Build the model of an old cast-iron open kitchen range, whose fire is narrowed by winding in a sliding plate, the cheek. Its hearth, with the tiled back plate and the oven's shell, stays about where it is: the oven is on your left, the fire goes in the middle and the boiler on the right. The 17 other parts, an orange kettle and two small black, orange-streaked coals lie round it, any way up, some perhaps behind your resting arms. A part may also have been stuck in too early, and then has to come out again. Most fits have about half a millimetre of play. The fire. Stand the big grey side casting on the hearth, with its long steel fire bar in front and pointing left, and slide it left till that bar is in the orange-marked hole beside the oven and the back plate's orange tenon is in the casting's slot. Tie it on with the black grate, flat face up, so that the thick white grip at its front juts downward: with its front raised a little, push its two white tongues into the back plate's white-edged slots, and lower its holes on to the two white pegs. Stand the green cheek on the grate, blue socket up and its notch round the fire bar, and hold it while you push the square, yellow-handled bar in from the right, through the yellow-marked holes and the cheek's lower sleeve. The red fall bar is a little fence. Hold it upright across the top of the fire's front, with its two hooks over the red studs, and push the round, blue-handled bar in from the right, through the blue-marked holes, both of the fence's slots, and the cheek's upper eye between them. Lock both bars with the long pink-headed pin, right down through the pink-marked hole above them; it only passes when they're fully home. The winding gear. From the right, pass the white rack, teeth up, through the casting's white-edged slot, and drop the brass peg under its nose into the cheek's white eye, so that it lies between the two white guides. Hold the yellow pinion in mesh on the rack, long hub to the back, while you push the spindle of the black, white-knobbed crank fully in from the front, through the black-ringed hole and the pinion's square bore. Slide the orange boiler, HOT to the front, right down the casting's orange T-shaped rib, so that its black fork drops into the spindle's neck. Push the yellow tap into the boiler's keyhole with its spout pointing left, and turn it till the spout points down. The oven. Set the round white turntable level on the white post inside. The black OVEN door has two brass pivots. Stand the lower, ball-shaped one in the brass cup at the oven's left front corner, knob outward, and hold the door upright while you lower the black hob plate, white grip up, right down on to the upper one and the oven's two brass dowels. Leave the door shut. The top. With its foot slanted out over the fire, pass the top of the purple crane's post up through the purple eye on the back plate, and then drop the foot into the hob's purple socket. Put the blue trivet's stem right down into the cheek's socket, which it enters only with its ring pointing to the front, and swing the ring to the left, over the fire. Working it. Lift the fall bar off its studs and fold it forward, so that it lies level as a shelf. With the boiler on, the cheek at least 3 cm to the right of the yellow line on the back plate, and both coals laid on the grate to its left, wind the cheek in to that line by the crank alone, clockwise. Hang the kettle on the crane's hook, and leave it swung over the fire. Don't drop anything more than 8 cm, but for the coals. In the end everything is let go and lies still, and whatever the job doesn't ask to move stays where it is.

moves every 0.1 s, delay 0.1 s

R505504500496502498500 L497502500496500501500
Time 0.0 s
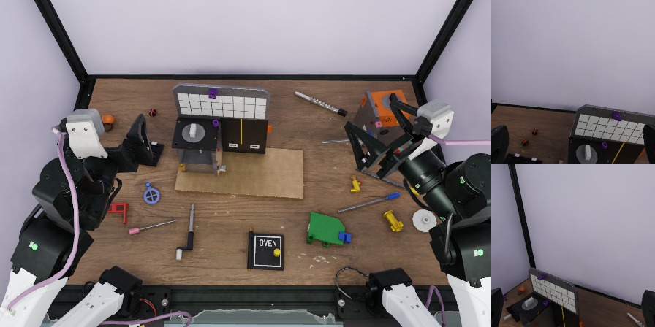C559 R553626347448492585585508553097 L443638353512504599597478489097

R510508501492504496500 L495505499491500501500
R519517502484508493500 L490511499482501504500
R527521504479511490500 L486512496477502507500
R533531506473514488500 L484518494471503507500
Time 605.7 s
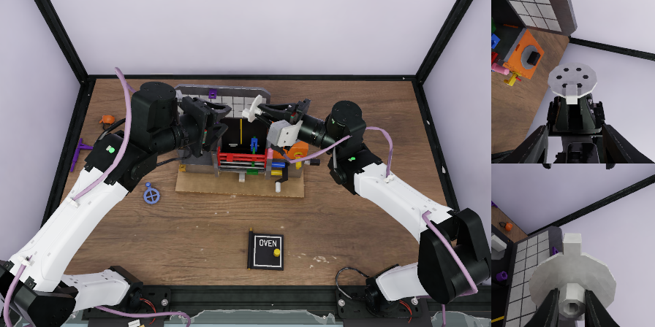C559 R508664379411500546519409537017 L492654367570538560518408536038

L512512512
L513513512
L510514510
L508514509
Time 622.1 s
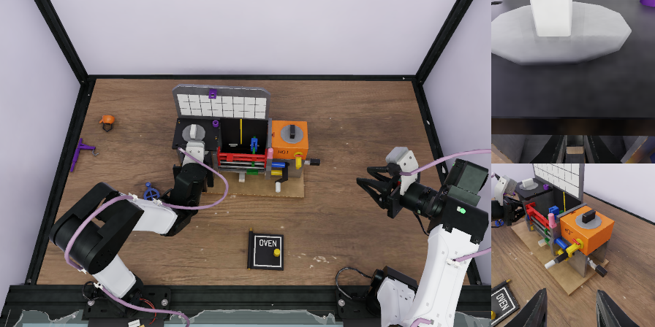C559 R565681348434537565570500572033 L469721387508532595600497493012

hold
hold
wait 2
L500501500497501502490
L500500500496501502490
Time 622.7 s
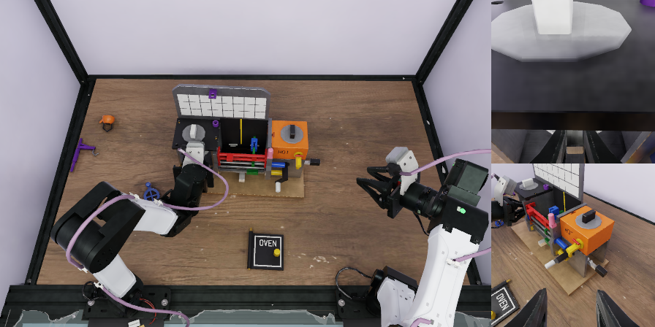C559 R565681348434537565570500572033 L469721387508531595600497493012

L500500501496501502490
L501500502497500501490
L501500502
L501500502
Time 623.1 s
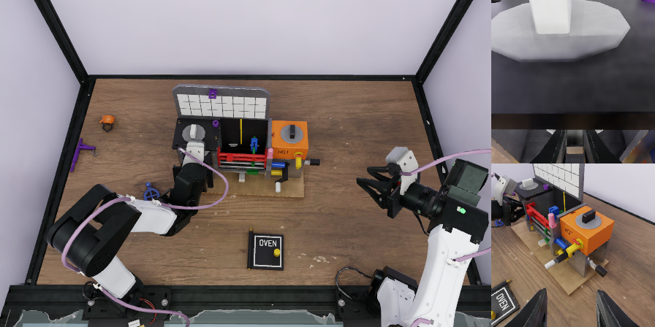C559 R565681348434537565570500572033 L469722386508534594600498493012

L500500502
L500500502
L500500502
L500500502
L500500502
hold
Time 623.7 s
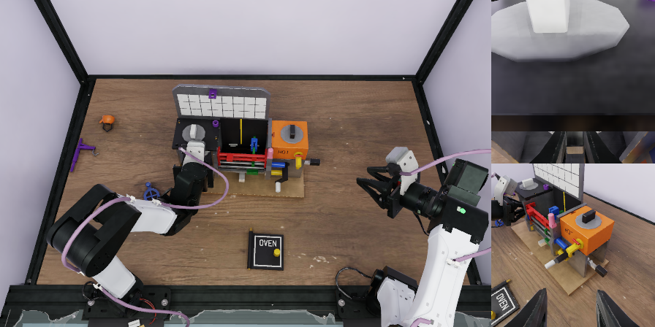C559 R565681348434537565570500572033 L469722386508534594600498492012

hold
hold
L500498501
L500498501
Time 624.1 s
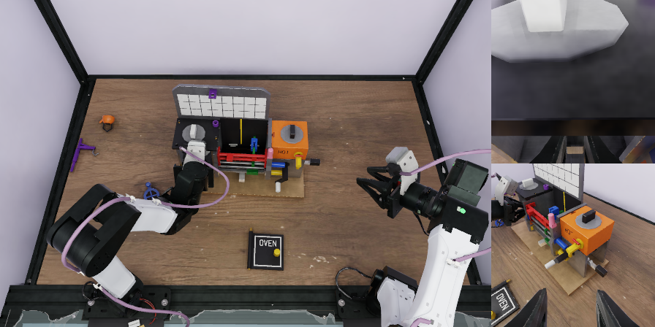C559 R565681348434537565570500572033 L469722386508535593600499492012

L500498501
L500498501
L500498501
L500498501
L499498501
L500498501
L500498501
L500498501
L499498501
L500498501
L500498501
L500498501
L500501503
L500505505
L503504504502501499490
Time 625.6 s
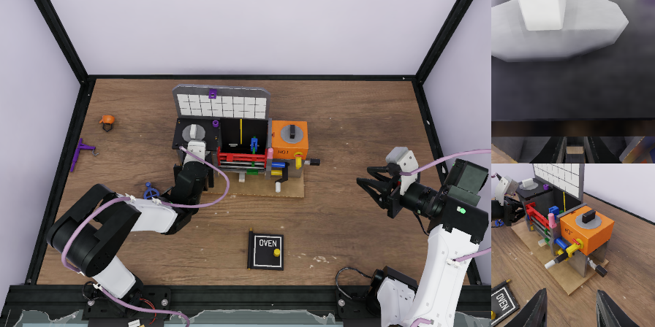C559 R565681348434537565570500572033 L469722386508536593600499492012

L506504502
L507499500502502498490
L508497499503502497490
L507498497502502498490
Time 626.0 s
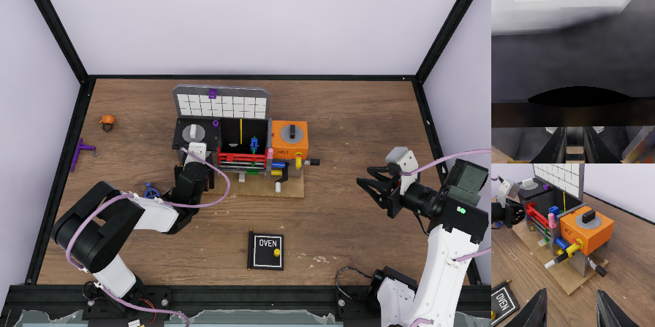C559 R565681348434537565570500572033 L469724386507537592600500492012

L505498496502502498490
L501499496502500498490
L497499496
L495499497502499499490
L493499497503498500490
L492499499503498500490
L491498501503497500490
L492498502503497500490
L494497503503498500490
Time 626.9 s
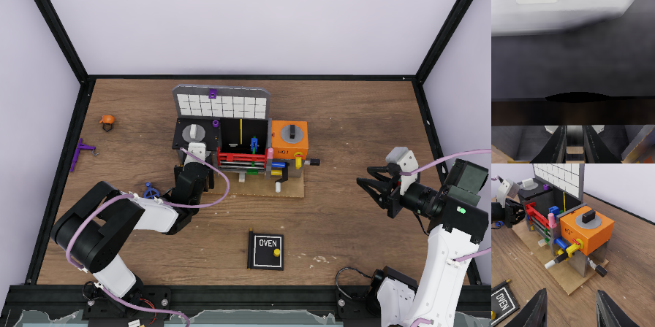C559 R565681348434537565570500572033 L469724386508537593600499492012

L496497502503499499490
L499498500
L500498500502500499490
L500498500
L500498500
L499498500
L499498500
L500498500
hold
L500498500
L499498500
L499498500
hold
L500498500
L499498500
L500498500
L500498500
L500498500
L500498500
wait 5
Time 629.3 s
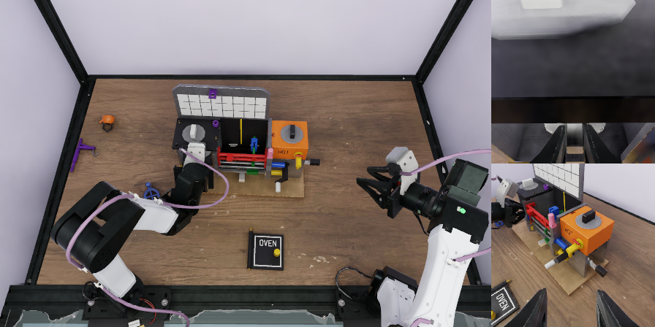C559 R565681348434537565570500572033 L469724386508536593600498492012

hold
L500502504501499500490
L499503508
L505503506501501499490
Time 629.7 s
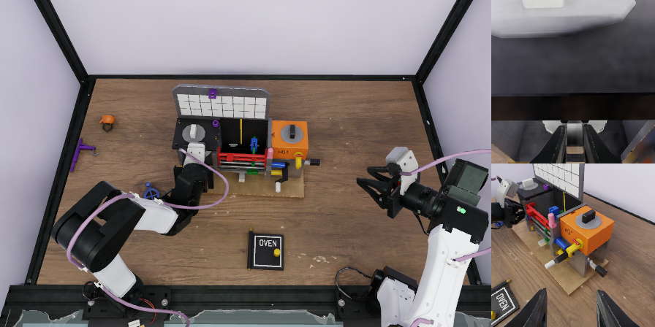C559 R565681348434537565570500572033 L469724386508535593600498492012

L511501504501503499490
L513501499499504499490
L515502496499505499490
L512503494498504500490
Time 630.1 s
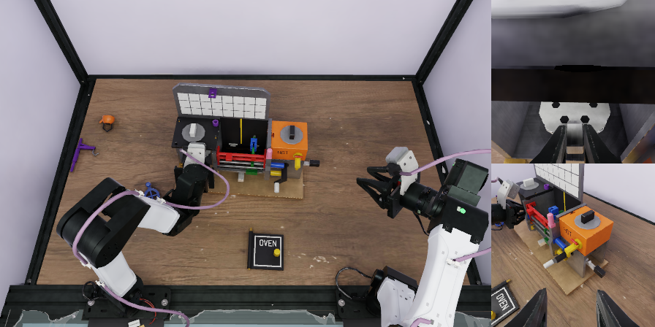C559 R565681348434537565570500572033 L469725387507534594600498493012

L508504492498504500490
L502505492498502501490
L497506491498501501490
L492506493498499502490
L487507495497497503490
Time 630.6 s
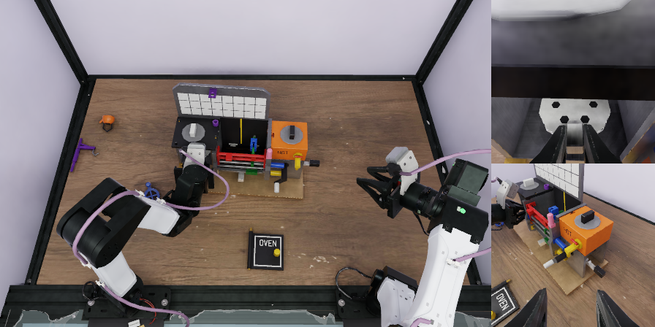C559 R565681348434537565570500572033 L469724387507532594600497493012

L486507497497497504490
L486507499497497504490
L488506502497497503490
L490505504497497503490
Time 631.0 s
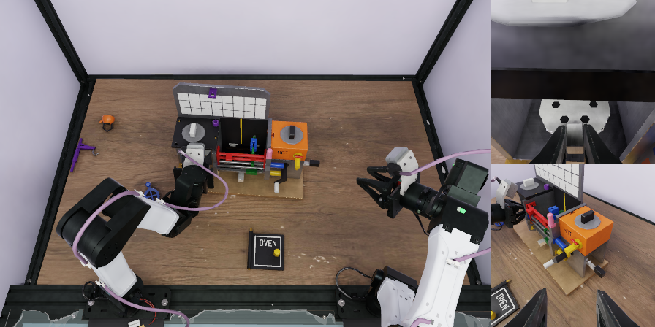C559 R565681348434537565570500572033 L469724387508532595600496493012

L491504504497497503490
L493505502497498503490
L496505501497499503490
L499506499496500503490
L501506498496500503490
L501506498496500503490
L501506498496500503490
L501506498496500503490
L501506498496500503490
L500506498496500503490
L499505498497500502490
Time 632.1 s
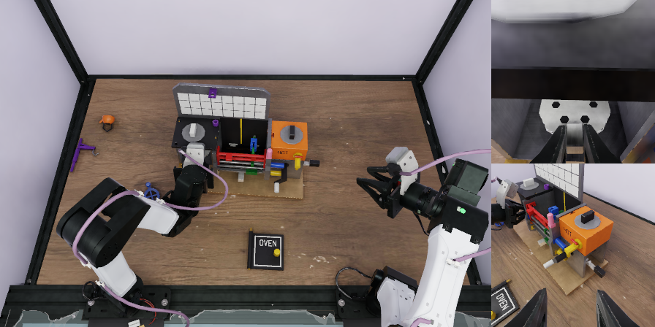C559 R565681348434537565570500572033 L469724387508533594600497493012

L498504499
L499503498
L499503498
L500503498
L499503498
L500503498
L499503498
L499503498
L499503498
L500503498
L500503498
L499503498
L499503498
L499503498
L499503498
L499503498
L500503498
L500503498
L499503498
L499503498
L505502498498503500490
L511501497498505499490
L510501497498505499522
L509501498499505499522
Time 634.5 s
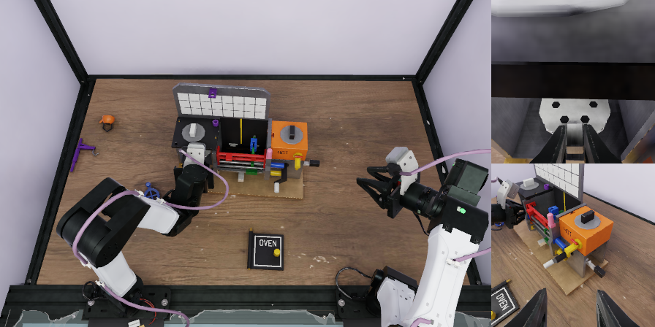C559 R565681348434537565570500572033 L469725387508534594600497493013

L509501497499505499519
L510498498500505498500
L510498498500505498500
L510498498500505498500
L505503490498504500500
L499507483497502501500
L498502469497502501500
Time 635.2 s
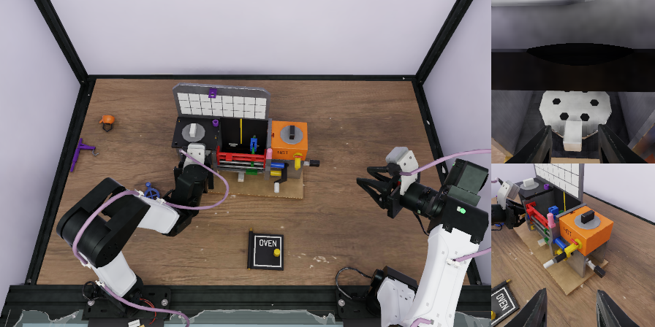C559 R565681348434537565570500572033 L469725387507535593600498493032

L497496457498502501500
L499490455
L501481466498502498500
L501478477495501499500
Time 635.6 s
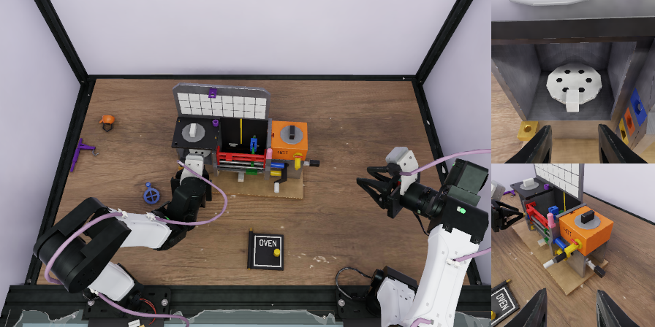C559 R565681348434537565570500572033 L469721376509534594600499491032

L497484484490501501500
L495487487487501502500
L494491486485502503506
L491495483483502504506
